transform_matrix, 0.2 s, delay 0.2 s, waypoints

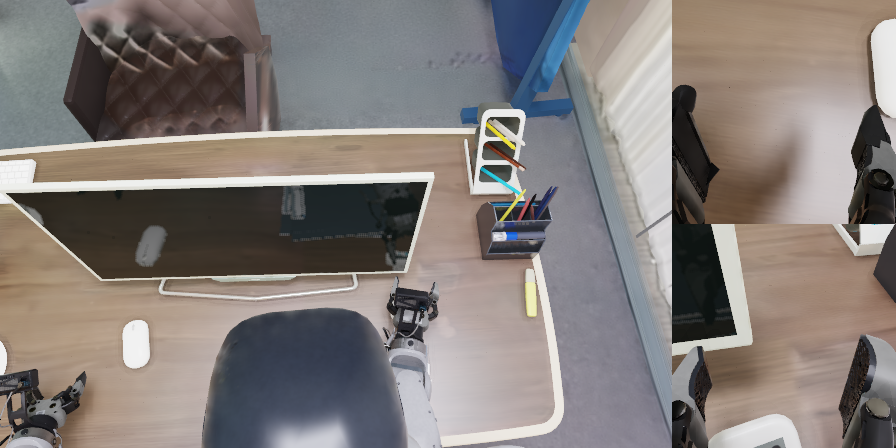R 427 -227 102, 96 -23 -13, -23 -97 1, 82. L 255 554 109, 80 11 -59, 14 -99 0, 86. Camera 74 -37 1248, 41 -1 -91, -6 -100 -1
right matrix: 0.131 -0.231 0.964 0.427 -0.024 -0.973 -0.230 -0.227 0.991 0.007 -0.133 0.102; gripper: 0.082
left matrix: 0.582 0.141 0.801 0.255 0.082 -0.990 0.114 0.554 0.809 0.000 -0.588 0.109; gripper: 0.086

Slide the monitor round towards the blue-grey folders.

right matrix: 0.132 -0.231 0.964 0.445 -0.025 -0.973 -0.229 -0.228 0.991 0.006 -0.134 0.105
left matrix: 0.583 0.133 0.801 0.255 0.078 -0.991 0.108 0.554 0.809 -0.001 -0.588 0.109
